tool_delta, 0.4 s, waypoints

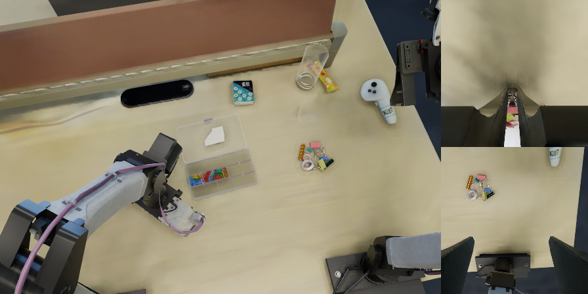R 355 551 328, -6 90 44, 99 0 13, 87. L -171 854 215, 3 100 -5, -58 -2 -82, 10. Camera 868, 0 92 38, 100 0 0

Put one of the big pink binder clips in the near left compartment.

R500500500 L501501478500500500491
